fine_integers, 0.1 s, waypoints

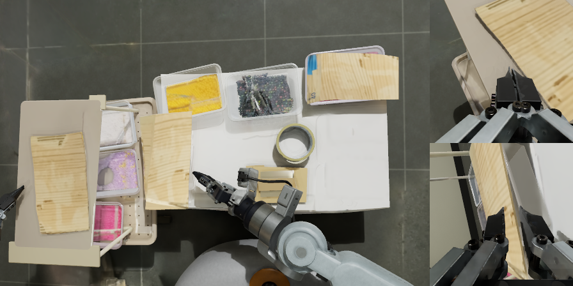R 377 169 71, 44 78 -45, -22 -40 -89, 14. L 355 517 228, 64 -37 -67, -50 -87 0, 0. Camera 440 4 910, 1 15 -99, -1 -99 -15
37652,16879,7128,-19890,5198,-3203,1445,35546,51680,22798,26027,-7015,11600,0

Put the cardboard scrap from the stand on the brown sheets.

37270,16279,7113,-19909,5186,-3116,1572,35573,51666,22708,26003,-7062,11608,0
